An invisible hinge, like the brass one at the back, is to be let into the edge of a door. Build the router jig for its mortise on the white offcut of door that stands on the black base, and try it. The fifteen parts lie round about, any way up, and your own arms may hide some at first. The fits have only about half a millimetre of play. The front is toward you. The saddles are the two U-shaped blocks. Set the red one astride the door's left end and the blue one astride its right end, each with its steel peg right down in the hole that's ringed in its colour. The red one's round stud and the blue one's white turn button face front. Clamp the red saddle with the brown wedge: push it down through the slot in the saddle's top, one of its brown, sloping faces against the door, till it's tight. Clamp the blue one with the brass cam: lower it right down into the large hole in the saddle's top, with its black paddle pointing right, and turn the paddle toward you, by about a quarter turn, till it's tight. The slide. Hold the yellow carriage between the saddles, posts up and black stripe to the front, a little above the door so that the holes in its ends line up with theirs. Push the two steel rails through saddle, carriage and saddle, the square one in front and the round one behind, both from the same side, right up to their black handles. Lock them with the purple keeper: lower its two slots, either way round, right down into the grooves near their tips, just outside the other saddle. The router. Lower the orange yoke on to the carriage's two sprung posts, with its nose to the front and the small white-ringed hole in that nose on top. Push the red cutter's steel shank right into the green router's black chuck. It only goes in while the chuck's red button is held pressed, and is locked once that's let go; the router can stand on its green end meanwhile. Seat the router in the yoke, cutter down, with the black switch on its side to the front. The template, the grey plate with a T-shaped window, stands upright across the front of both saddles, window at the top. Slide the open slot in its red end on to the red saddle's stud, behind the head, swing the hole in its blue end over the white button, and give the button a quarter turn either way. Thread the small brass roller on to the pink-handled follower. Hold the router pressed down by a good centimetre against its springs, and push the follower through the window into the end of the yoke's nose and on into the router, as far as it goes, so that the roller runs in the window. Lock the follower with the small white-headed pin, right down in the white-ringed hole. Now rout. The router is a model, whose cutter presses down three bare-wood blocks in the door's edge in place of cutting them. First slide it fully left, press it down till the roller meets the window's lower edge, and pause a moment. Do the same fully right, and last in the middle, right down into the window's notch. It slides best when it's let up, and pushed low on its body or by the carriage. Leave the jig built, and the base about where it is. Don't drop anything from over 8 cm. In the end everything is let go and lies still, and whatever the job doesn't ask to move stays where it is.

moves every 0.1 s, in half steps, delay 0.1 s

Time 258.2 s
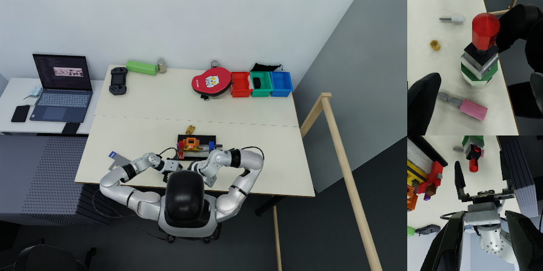C562 R490728327453585525452499413037e553696327 L481761334570570484477501403080e418716311

L500496506
L500496504
hold
hold
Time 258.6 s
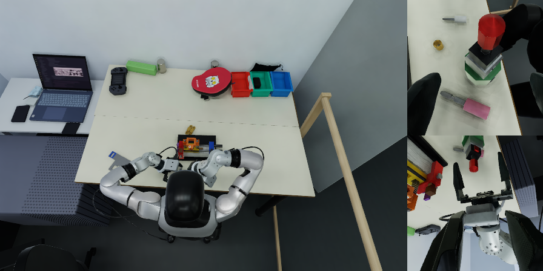C562 R490728327453585525452499413037e553696327 L481761335570570485477501403080e418716311

hold
hold
L508514498500500500473
L516526495500498500473
L518534493500498500484
